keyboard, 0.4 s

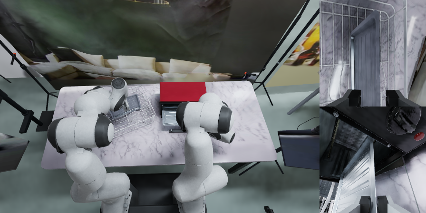R 230 1157 545, -67 46 58, 56 83 -1, 8. L -255 1051 668, -12 96 27, -38 -29 88, 28. Camera 1241, 0 87 50, 100 0 0

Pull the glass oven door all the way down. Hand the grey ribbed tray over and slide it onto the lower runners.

R> d1 w10 x8 L> z2
